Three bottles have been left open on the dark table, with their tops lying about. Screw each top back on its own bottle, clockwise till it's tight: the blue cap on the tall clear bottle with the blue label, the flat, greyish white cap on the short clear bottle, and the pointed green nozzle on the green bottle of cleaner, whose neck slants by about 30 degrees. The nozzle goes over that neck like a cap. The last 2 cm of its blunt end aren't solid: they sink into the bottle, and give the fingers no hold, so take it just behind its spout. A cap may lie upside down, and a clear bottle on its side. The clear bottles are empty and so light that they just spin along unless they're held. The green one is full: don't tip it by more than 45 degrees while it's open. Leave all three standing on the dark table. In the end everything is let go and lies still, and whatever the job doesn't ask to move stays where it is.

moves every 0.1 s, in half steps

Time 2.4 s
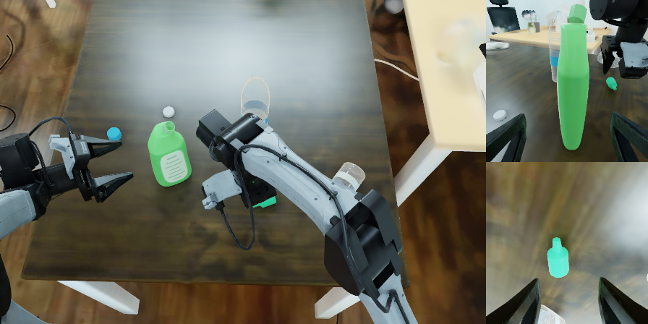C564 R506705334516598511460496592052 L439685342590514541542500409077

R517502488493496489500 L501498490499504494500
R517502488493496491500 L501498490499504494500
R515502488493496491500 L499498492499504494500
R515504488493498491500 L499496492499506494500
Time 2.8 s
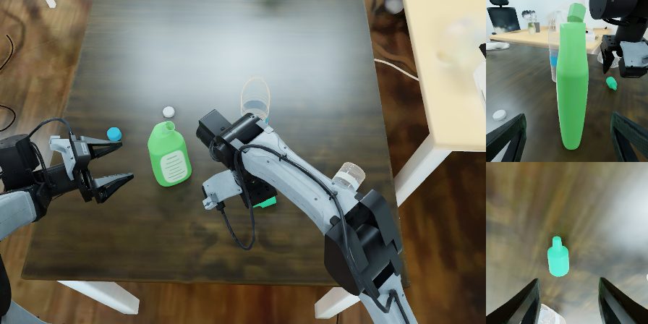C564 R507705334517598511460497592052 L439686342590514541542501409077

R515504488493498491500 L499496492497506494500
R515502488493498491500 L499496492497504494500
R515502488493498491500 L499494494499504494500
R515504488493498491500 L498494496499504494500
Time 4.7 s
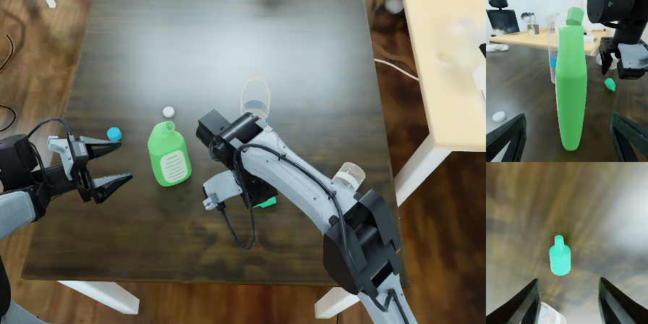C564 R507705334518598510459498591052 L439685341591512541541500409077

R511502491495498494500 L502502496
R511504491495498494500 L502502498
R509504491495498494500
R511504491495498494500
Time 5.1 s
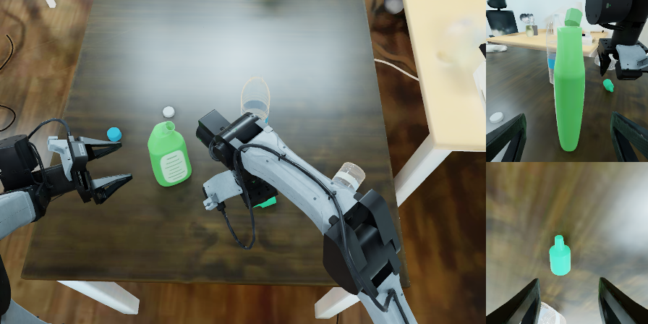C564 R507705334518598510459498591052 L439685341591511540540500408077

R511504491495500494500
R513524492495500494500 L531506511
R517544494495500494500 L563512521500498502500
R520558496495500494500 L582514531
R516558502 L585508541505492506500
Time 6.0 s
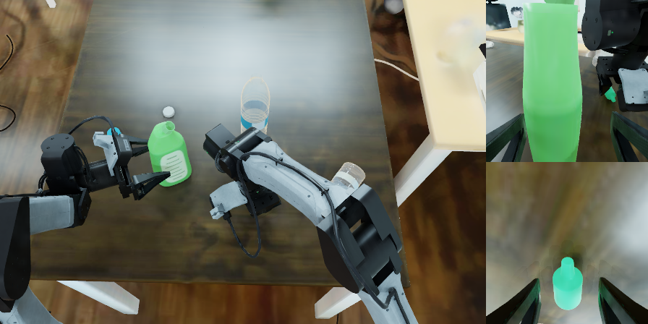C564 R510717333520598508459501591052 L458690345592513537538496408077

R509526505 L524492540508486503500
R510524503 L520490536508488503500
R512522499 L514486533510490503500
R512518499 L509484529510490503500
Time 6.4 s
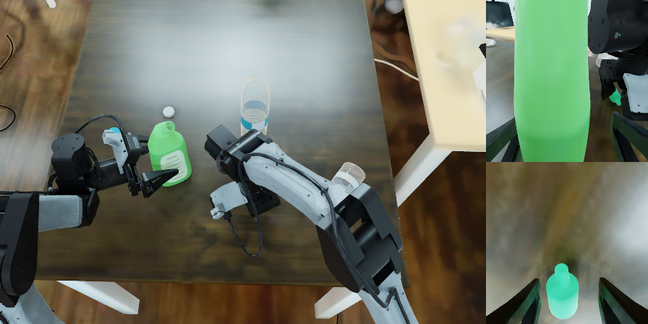C564 R510719334518598509459499591052 L460691347591514539540496409077

R512516497 L505484526510492503500
R512516497 L505484524508492503500
R511514495495500494500 L504484522508494503500
R513514494495500494500 L504484522508494503500
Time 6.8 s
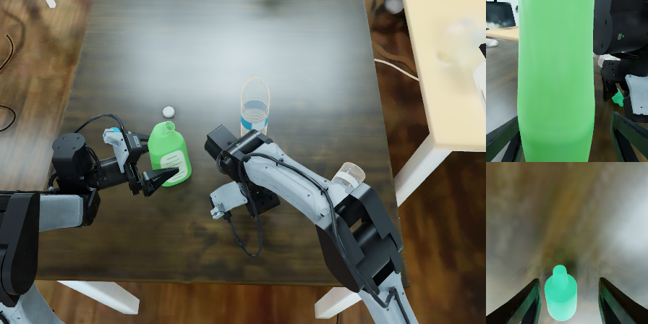C564 R510719334518598510459499591052 L461691347590514540541497409077

R511514495495500494500 L504486520508494501500
R511512495495500494500 L504486520508494501500
R511512495495500494500 L504488518508494501500
R512512497 L504488518508494503500
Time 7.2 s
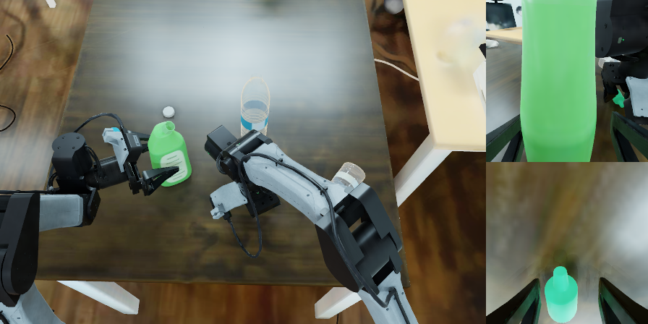C564 R510720334518598509459499591052 L461690348590514541541497409077

R512512497 L504488518508496503500
R512510497 L504490518506496503500
R512510497 L504490518506496503500
R512508497 L504490518506496503500
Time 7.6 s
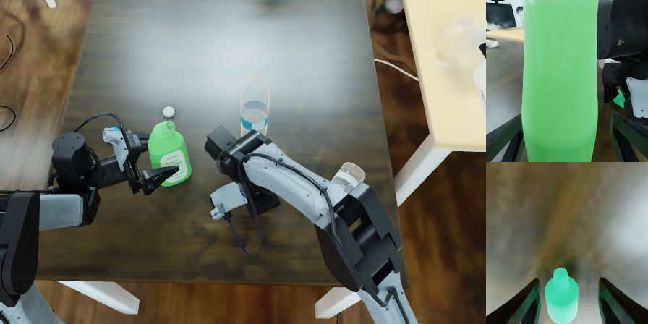C564 R510720334519598509459499591052 L461690348590514541541497409077

R512508497 L504490516506496503500
R512508497 L504490516506496503500
R512508497 L504490516506496503500
R512508497 L504490516508496503500
R512508497 L504490516508496503500
R508506495 L504488516508496503500
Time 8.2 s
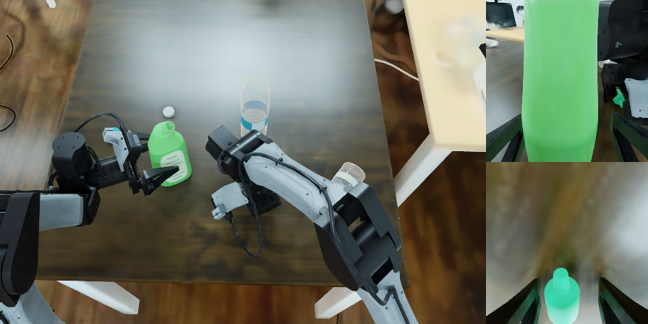C564 R511721334520598509459500591052 L461690348590514541541496409077

R506504495 L504488516508496503500
R504502496 L504488516508496503500
R502500496 L504488516508496503500
R502500496 L504488516508496503500
R504500496 L504490516506496503500
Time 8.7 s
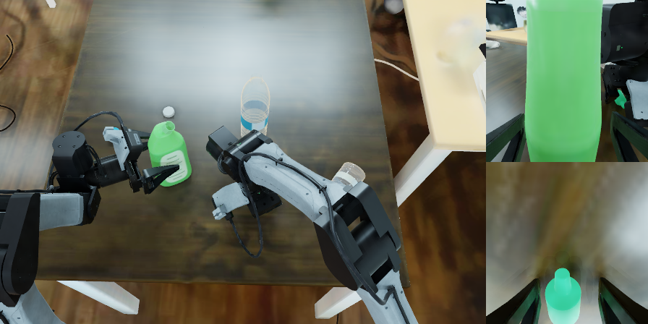C564 R511721334520598508459501591052 L461690349590514541542498409077

R502500496 L503492512506496501500
R502500496 L501496506
R502500496
R502500496
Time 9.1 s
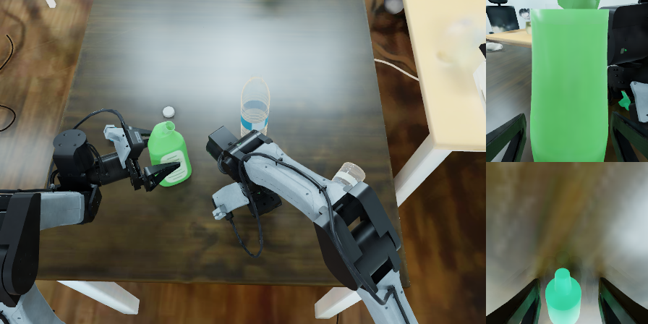C564 R511721334520598508459501591052 L461689350590513542543500410077

R502500496
R502500496500500500493 L500500502500498500493
R502500496500500500493 L500500500500498500493
R502500496500500500486 L500502500500500500486
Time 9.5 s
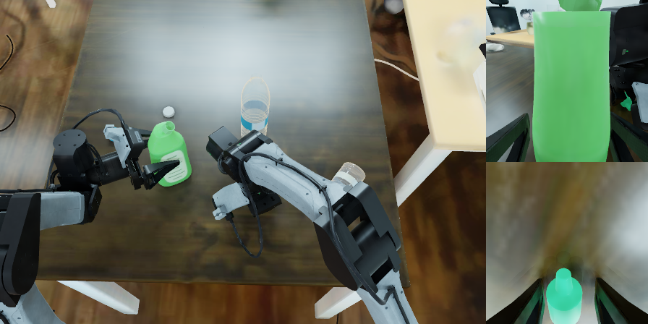C564 R511721334520598508459501591043 L461689350589513543543500410068

R502500498500500500486 L500502498500500500486
R500500498500500500486 L502502498500500500486
R500500496500500500486 L502502498500500500486
R500500496500500500486 L502502498498500500486
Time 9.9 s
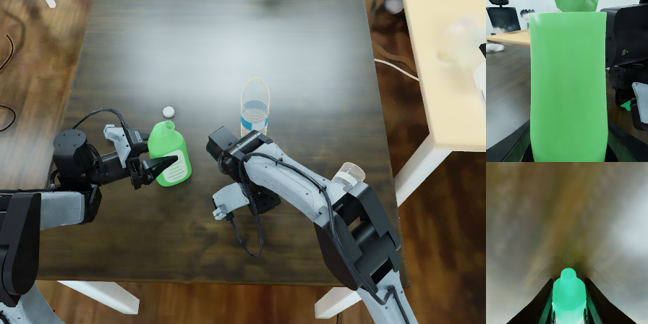C564 R511721334520598508459501591026 L461689350589513543543501410047

R500500496500500500486 L500502498498500500486
R500500496500500500493 L500502498498500500486
R500500496498500500493 L500502498498500500486
R502500496498500500493 L500502498498500500486
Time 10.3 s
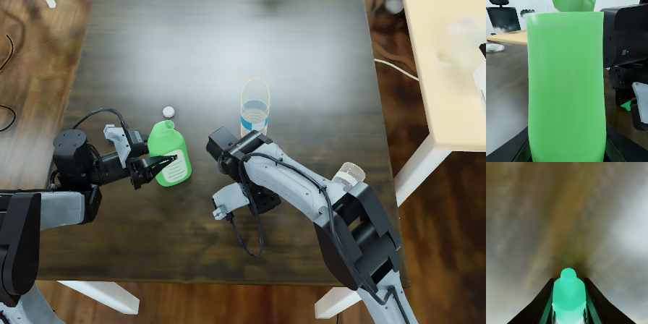C564 R511721334520598508459501591025 L461689350589513543543501410040

L500502498498500500493
L500502498498500500493
L500502498498500500493
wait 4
L502482500508502499490
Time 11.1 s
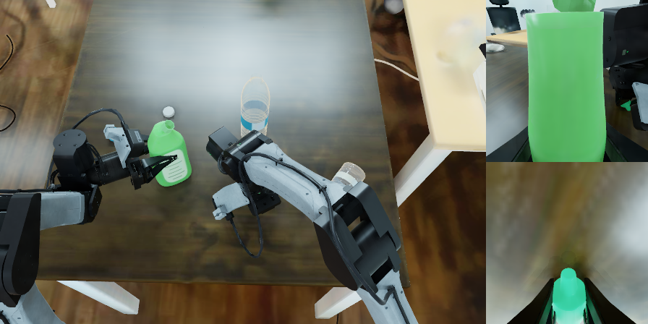C564 R511721334520598508459501591025 L461689350589513543543501410040

L502464504518504498490
L504436504524504499490
L506410503532506498490
R502486498500500500490 L514396478532508498490
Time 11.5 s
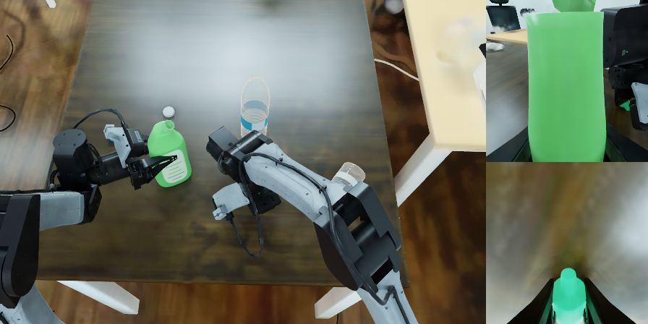C564 R511721334520598508459501591025 L461688350589514543543500410040

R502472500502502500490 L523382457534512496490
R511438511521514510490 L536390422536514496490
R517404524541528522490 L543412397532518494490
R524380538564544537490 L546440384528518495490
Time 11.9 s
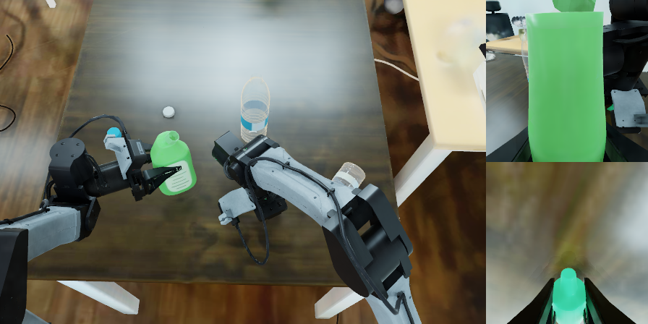C564 R516717330521597510464498593025 L466681338591512538538502408040

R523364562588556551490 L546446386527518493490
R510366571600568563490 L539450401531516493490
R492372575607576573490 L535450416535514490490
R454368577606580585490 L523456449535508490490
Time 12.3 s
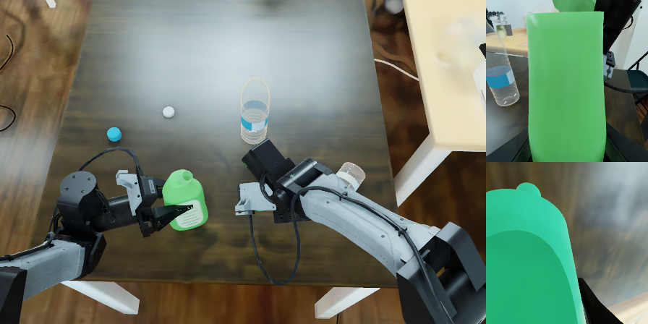C564 R524704331509590542495458591013 L473685320594513530530499405040

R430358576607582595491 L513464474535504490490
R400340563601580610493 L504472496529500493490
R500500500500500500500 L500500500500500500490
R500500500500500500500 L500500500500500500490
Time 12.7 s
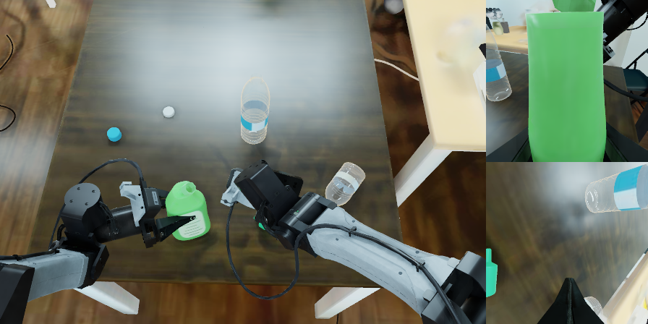C564 R517698332501578563524438575000 L473688317594514530531497405040

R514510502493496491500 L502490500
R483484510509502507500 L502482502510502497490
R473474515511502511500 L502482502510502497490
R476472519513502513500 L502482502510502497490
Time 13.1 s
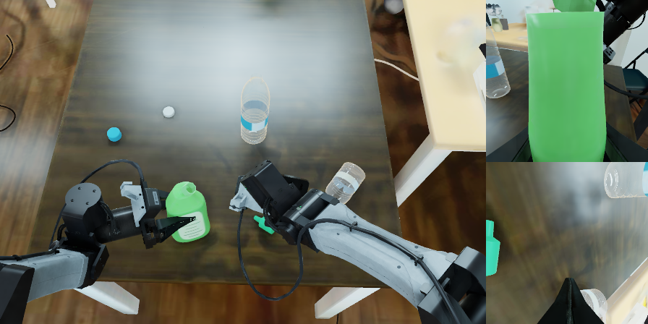C564 R520701331505580559519441579000 L473689317594515530531496405040

R480472520513504513500 L502482502510502497490
R480472520513504513500 L502482502510502497490
R478470523513504513500 L502482502510502497490
R478470523513504513500 L502482502510502497490
R478470523513504513500 L502482502510502497490
R472474521508506513540 L502482502512502497490
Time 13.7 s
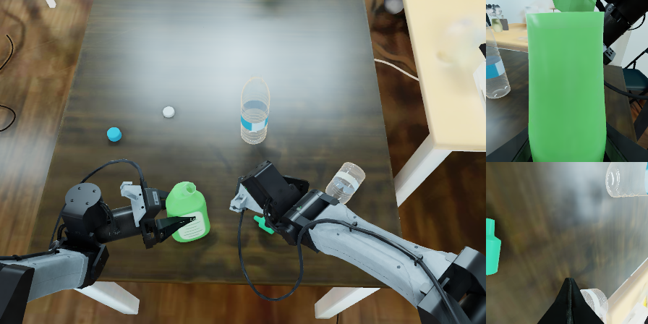C564 R521701331505581559519441579008 L473688317594514530531497405040

R466476522500506516540 L502482500512502497490
R451484515482514520535 L500484500514502496490
R435490513464520524513 L500486498513502494490
R429498498447532526507 L500488498513502494490
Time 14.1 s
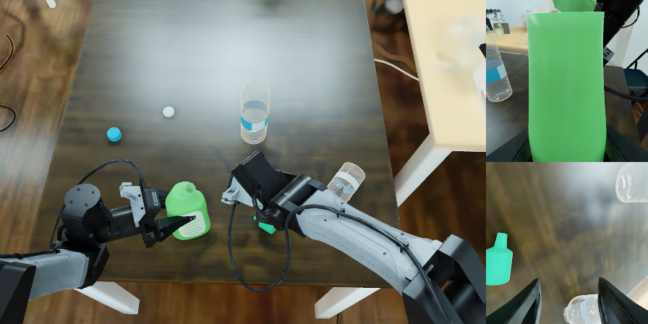C564 R515701331505588548525453585051 L473688317594513530531499405040

R437506477432540524500 L500486498513502494490
R455508455428546518500 L500482498514502496490
R470504443427550512500 L502480498512502497490
R482498446441544509500 L500484498510502497490
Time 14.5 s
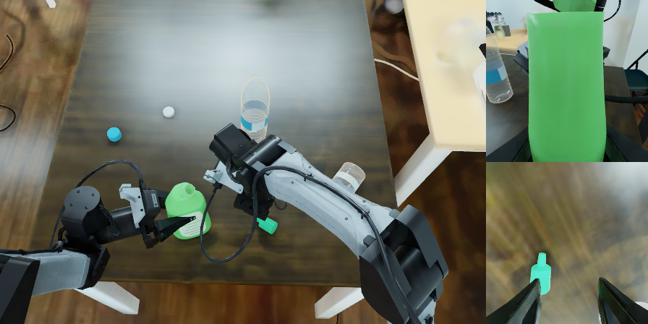C564 R507703328505599516543483589051 L473688317594512531531500405040

R487494455454536505500 L500484498510502497490
R493492471472524505500 L500484498508502497490
R491490487487516506500 L500486498508502497490
R488490501495512507500 L500486498508502497490
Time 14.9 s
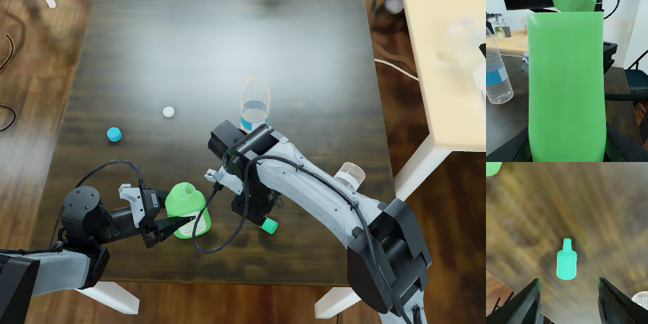C564 R508703322507600499552497586051 L473688317594511531531501405040

R485490512501510508500 L500486498508502497490
R484490516503508508500 L500486498508502497490
R482490518505506508500 L500488498508502497490
R482490520505506508500 L500488498506502497490
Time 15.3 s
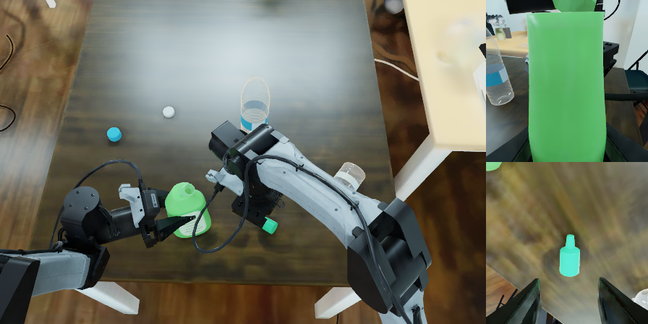C564 R508703321508600497553498585051 L473687317595511531531502405040

R480490520505506510500 L500490498506502497490
R480490520507506509500 L500492496
R480490520507506509500 L502492496
R482490522507506509500 L502492496
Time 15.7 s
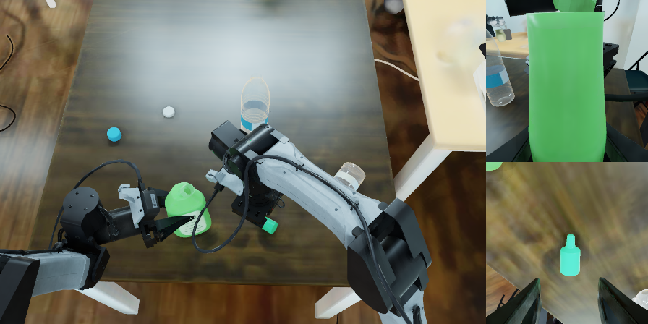C564 R508703321507600497553499585051 L473687317595510531531502405040

R482490522507506509500 L500492498
R480492520507506509500 L500492498
R480490522507506509500 L500492498
R480490520507506509500 L500492498
R480492520507506509500 L500492498
R480490520507506509500 L502494498
R482492520507506509500 L502494498
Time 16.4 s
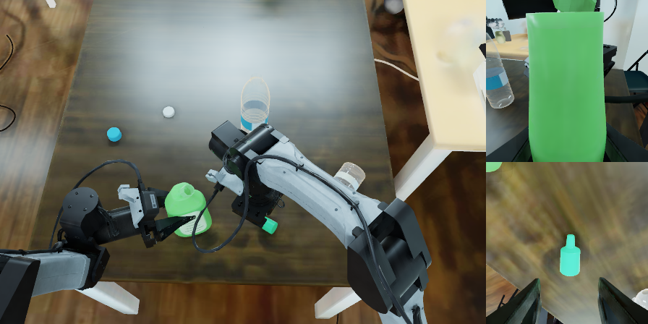C564 R508703321507600497553499585051 L473686317595509530530503405040

R480492520507504509500
R480490522507504509500
R482492522507504509500
R480490522507504509500
R480490520507504509500
R480490520507506509500
R480492520507504509500
R484516522507506509500
R486540522507506509500
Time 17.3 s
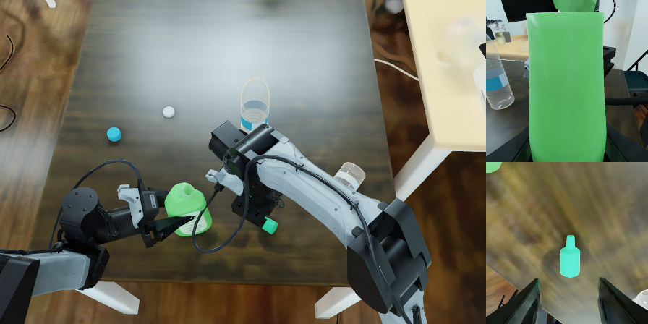C564 R508705321508600497553499585051 L473686317595509530530503405040

R486554522507506507500
R483552526507506509500
R477542531509506511500
R477540531509506511500
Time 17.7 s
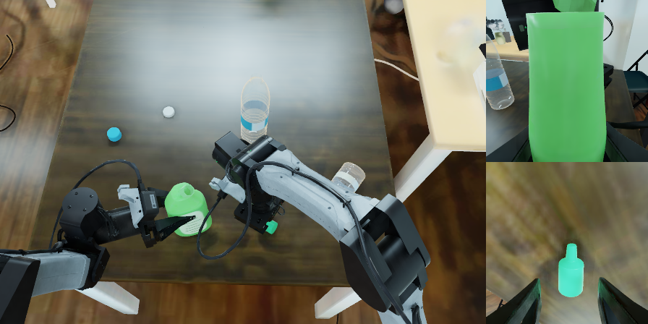C564 R510712320508600496554499584051 L473686317595509530530503405040

R479534526509506511500
R479528526509504511500
R479518525507504509500
R479510526507504509500
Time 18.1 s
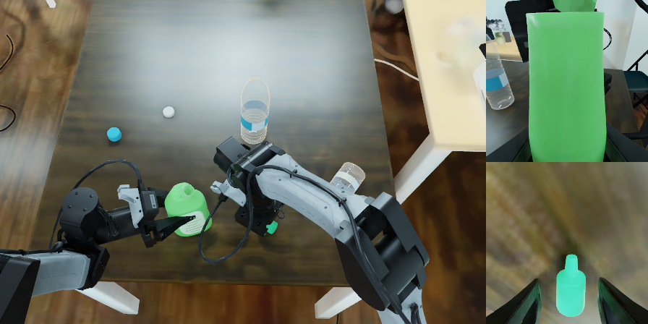C564 R510716320508600497554499584051 L473686317595509530530503405040

R481506524507504509500
R481504524507504509500
R480502522507504507500
R482502520505506508500
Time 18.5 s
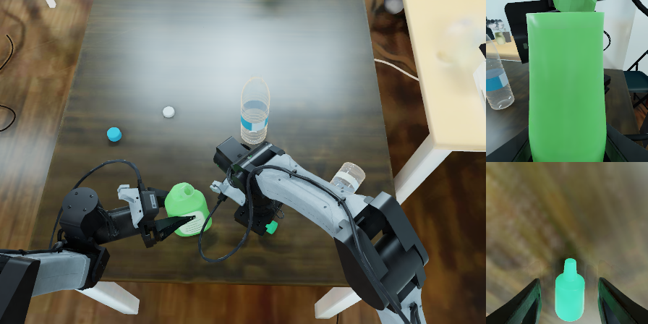C564 R509717321507600497554498584051 L473686317595509530530503405040

R482502520505506508500
R482502520505504508500
R482502520505504508500
R482502520505504508500
R482502520505504508500
R482502520505504508500
R484500520505504508500
R486494518505504506500
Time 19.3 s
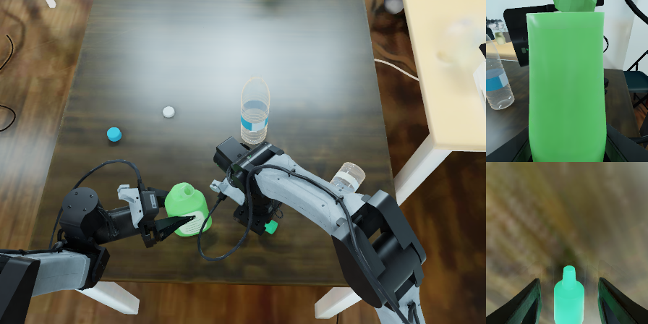C564 R508718322506600497555499584051 L473686317595509530530503405040

R487492513505502506500
R489492509504502504500
R493494507
R493494507
R493494507
R493494507
R493494507
R493494507
R493494507
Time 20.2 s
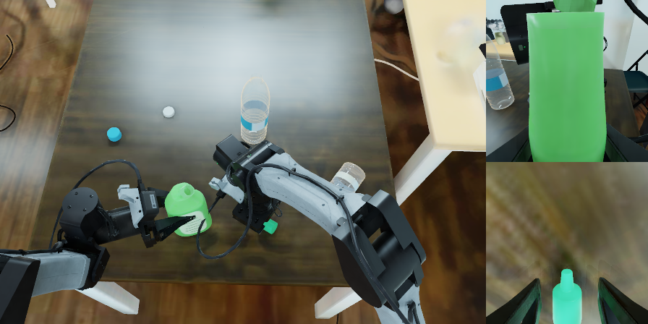C564 R508718323505600498555499583051 L473686317595509530530503405040

R494494505
R496496502
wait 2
R502486498
R504474498
R504474498
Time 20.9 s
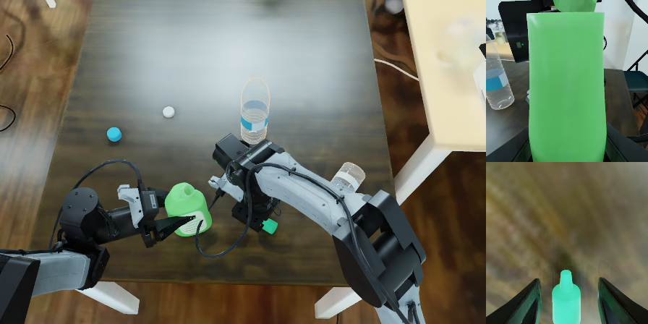C564 R507717323504600499556499583051 L473686317595509530530503405040

R504476496
R504486496
R504492496
R504498498
R504504498
R504504498
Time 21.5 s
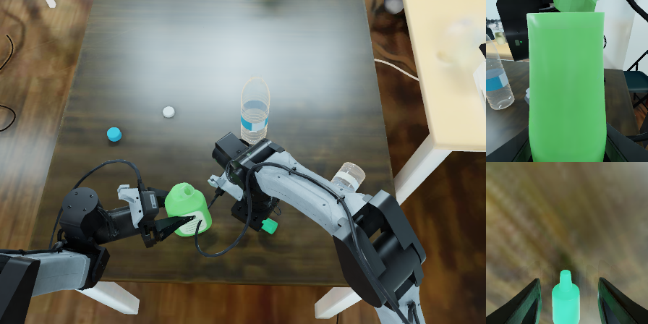C564 R507717324504600500556498583051 L473686317595509530530503405040

R506504495
R507504493
R507504491
R507500493
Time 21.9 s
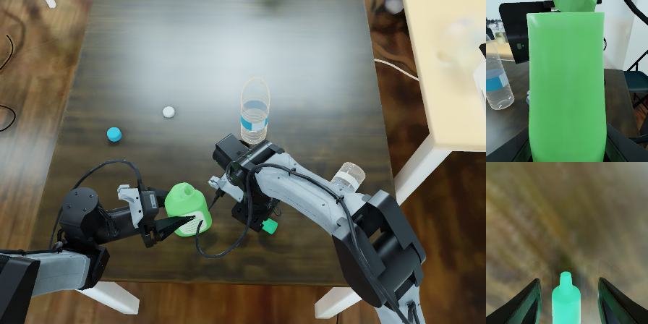C564 R507718323504600499556499583051 L473686317595509530530503405040

R504496498
R502494498
R502494498
R502494498
R502494498
R502494498
R502494498
R502494500
R500494500
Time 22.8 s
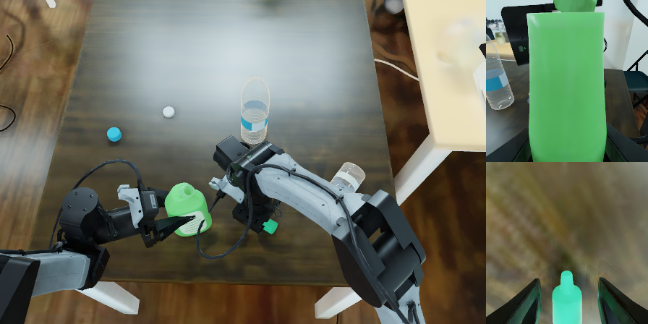C564 R508718323504600499556499583051 L473686317595509530530503405040

R500492502
R500492502
R498492502
R500492502
R498492502
R498492502
R498492502
R498492502
R498492502
R498492502
R500492502
R500480500
R502470500
R502470500
R500472500
R498484504
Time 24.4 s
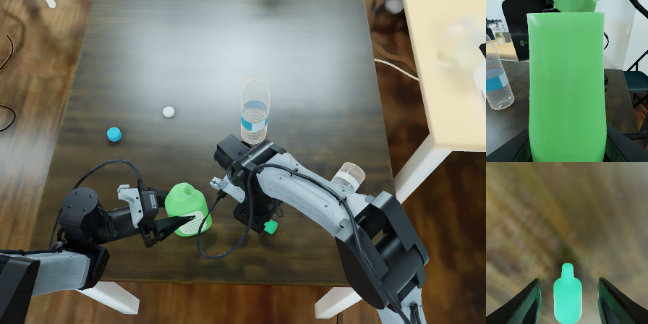C564 R508717322505600498556499583051 L473686317595509530530503405040

R496494504
R497502506
R495506507
R495506507
R498506504
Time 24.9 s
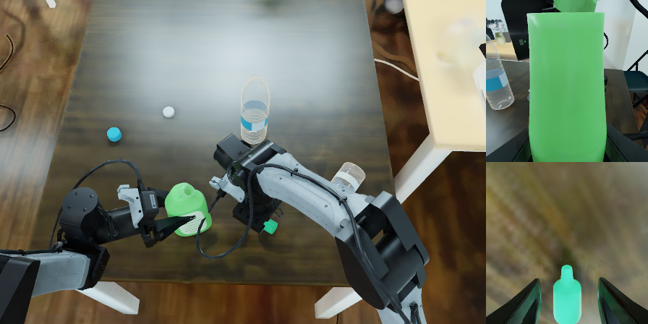C564 R508717323504600499556499583051 L473686317595509530530503405040

R500506502
R500506500
R500506500
R500506500
R502506500
R502506500
R502506500
R502506500
R502506500
R502506500
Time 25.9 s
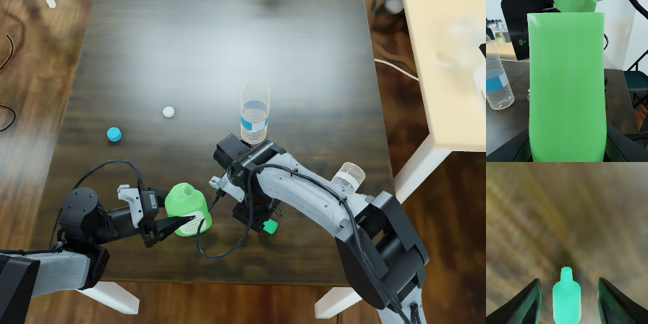C564 R508717323504600500556498583051 L473686317595509530530503405040

R500504500
R500504500
hold
hold
hold
R502504500
hold
hold
R502504500
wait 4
R502492498
R504480498
R504480498
R502480498
R500486502
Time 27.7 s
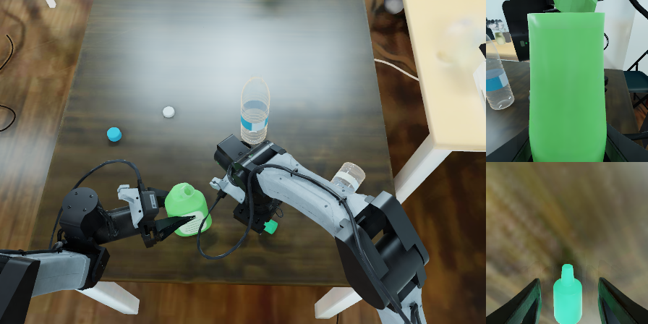C564 R508717322505600498556499583051 L473686317595509530530503405040

R498492504
R496498504
R496504504
R496504504
R498504504
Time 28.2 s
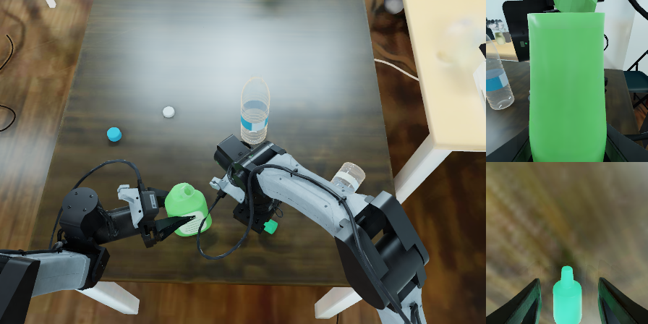C564 R508717322504600499556499583051 L473686317595509530530503405040

hold
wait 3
R500490500
R502478500
R502478500
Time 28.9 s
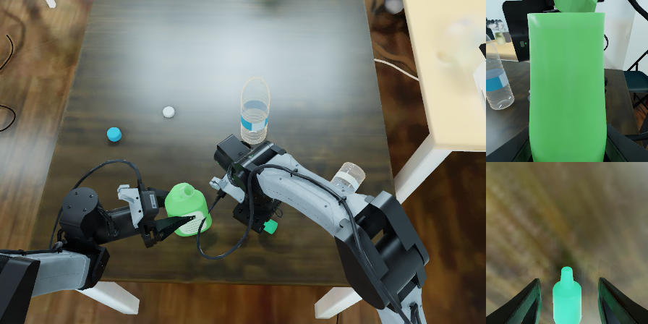C564 R508717323504600499556499583051 L473686317595509530530503405040

R500478500
R496484504
R495490507
R495496507
R495502507
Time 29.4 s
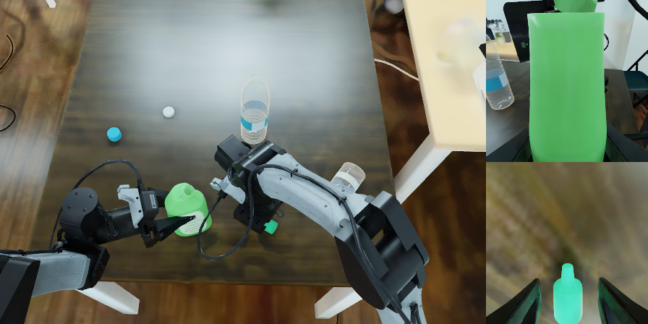C564 R508717322505600498556499583051 L473686317595509530530503405040

R495502507
R494502505
hold
hold
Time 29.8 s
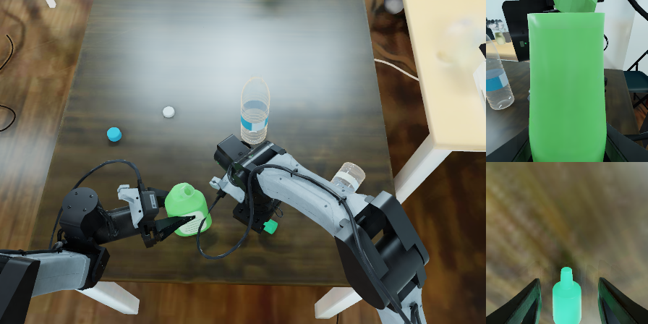C564 R508717323504600499556498583051 L473686317595509530530503405040

hold
R500490500
R502478500
R502478500
R500478500
R498484504
R496490504
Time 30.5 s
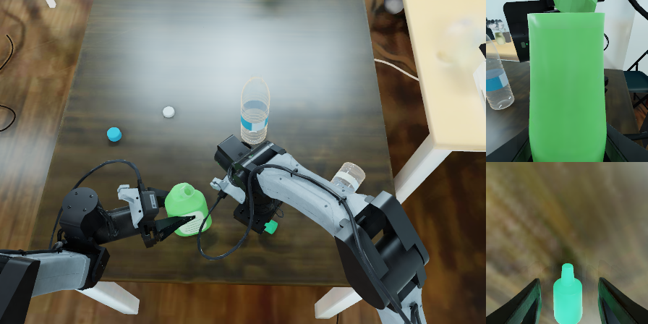C564 R508717322505600498556499583051 L473686317595509530530503405040

R495496507
R495502507
R495502507
R496502504
hold
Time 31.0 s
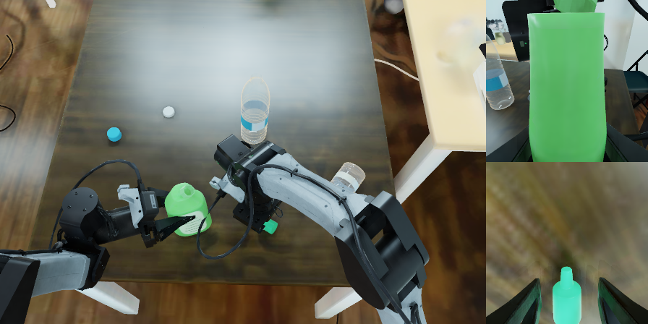C564 R508717323504600499556498583051 L473686317595509530530503405040

hold
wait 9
R500482500
R498464500
R496440500
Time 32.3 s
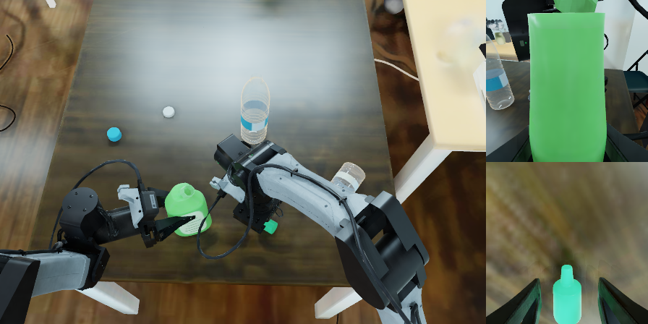C564 R508716322504600499556499583051 L473686317595509530530503405040

R492416505
R492412505
R496414498
R501440492
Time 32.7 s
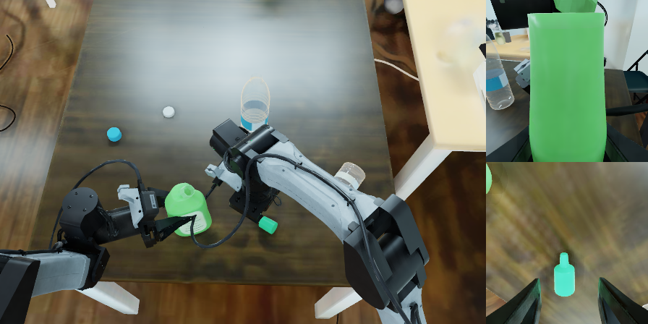C564 R506706325503600500556498583051 L473686317595509530530503405040

R505460489
R505476489
R501478494
R498478496
